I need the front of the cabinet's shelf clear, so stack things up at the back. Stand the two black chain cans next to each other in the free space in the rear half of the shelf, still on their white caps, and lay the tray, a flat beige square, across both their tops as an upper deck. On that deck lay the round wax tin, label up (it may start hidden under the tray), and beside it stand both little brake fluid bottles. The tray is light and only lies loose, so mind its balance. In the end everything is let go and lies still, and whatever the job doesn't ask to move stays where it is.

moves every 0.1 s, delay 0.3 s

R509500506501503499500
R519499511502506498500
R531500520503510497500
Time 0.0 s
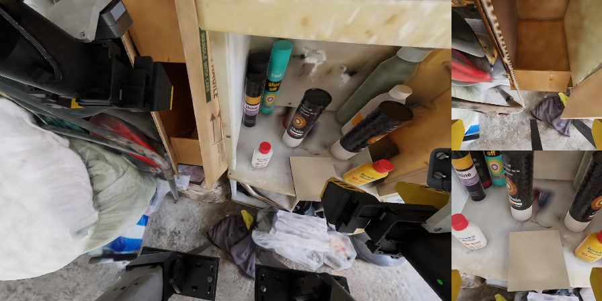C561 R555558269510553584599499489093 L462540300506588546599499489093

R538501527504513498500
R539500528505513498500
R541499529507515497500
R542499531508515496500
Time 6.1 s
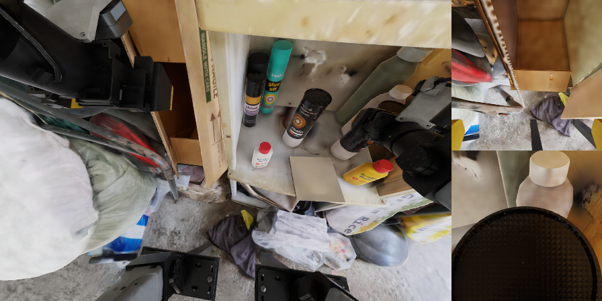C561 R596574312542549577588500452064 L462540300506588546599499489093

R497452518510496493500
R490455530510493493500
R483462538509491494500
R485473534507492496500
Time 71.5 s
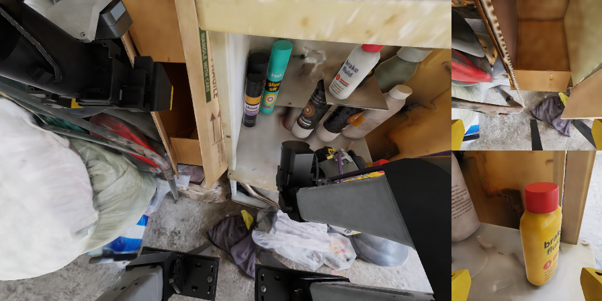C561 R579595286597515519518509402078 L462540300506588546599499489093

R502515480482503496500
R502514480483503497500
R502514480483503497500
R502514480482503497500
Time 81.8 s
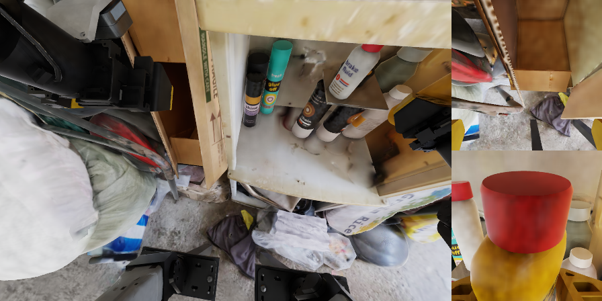C561 R587545309504502600600501496040 L462540300506588546599499489093

R503483530506504497500
R503480527506503497500
R502488522501503497500
R501498516497502497500
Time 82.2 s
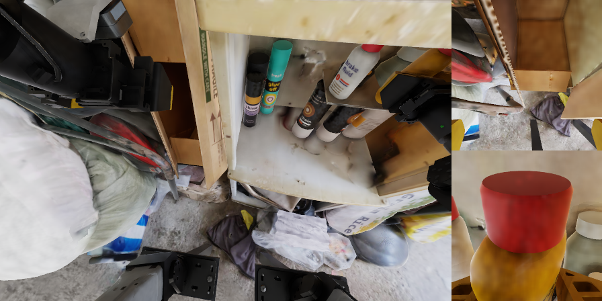C561 R587546320503503600600502497040 L462540300506588546599499489093

R501502508495502497500
R500504506495502497500
R500506504496502498500
R499507504497502499500
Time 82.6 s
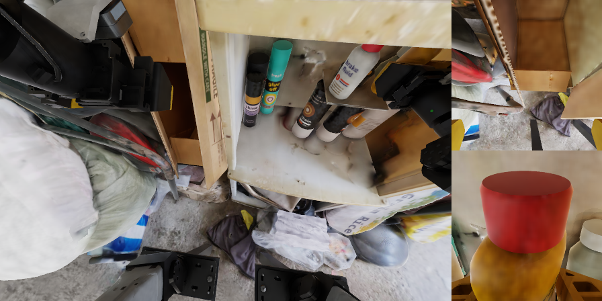C561 R587545324503505600600501497040 L462540300506588546599499489093

R499507503
R499508503498501500500
R499505502499501499515
R498503502499501499515
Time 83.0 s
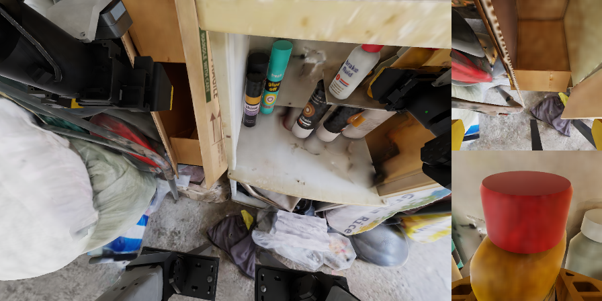C561 R587549325503509600600502496040 L462540300506588546599499489093

R498502501499501499510
R498502501
R498502501
R498502501
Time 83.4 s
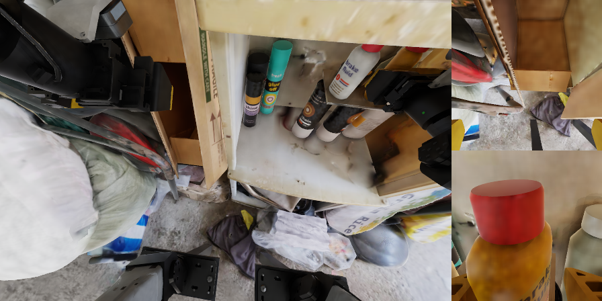C561 R587549325503510599600502496054 L462540300506588546599499489093

R496498495500499499500
R494494488501498499500
R494494475503498500500
R492494464505498501500
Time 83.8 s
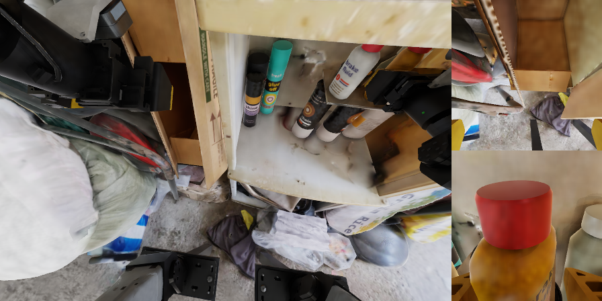C561 R587549325504510599600502496054 L462540300506588546599499489093

R493498458504499501500
R493498461503499501500
R489501464500500501500
R487505467497502501500
